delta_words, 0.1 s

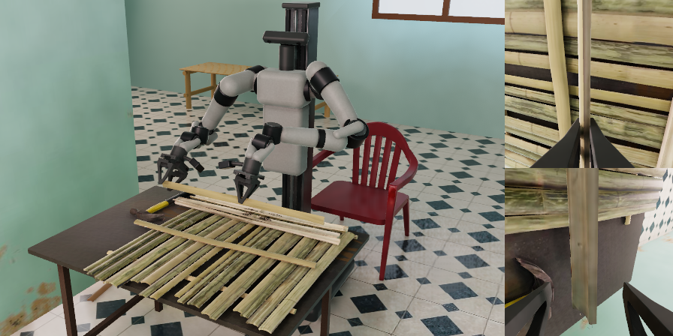R -294 687 1718, -33 73 -60, -35 -68 -64, 59. L -33 685 1580, -28 93 -24, 44 34 83, 7. Camera 831, 0 34 94, 100 0 0

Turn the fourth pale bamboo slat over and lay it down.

R right 1 down 2 near 1 tipaway 9 tipright 6 close 5 L right 0 close 7
